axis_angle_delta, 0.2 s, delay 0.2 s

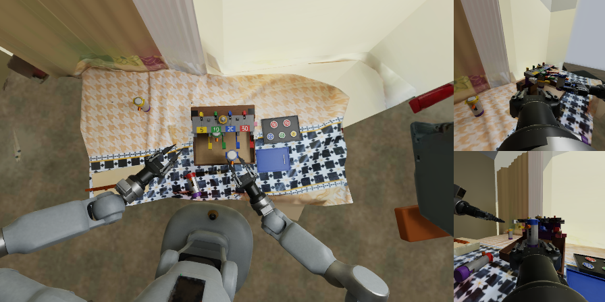R 444 -47 101, 74 67 4, 67 -74 0, 38. L 435 158 170, 78 -52 -34, -56 -83 0, 31. Camera 364 -40 1082, 10 2 -99, 18 -98 0

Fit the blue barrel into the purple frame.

right position: 0.9 0.5 0.2; rotation: 0.84 -0.55 0.00 1.4; gripper: 0.1
left position: 0.0 0.0 0.0; rotation: 0.95 -0.29 0.09 0.1; gripper: 3.0
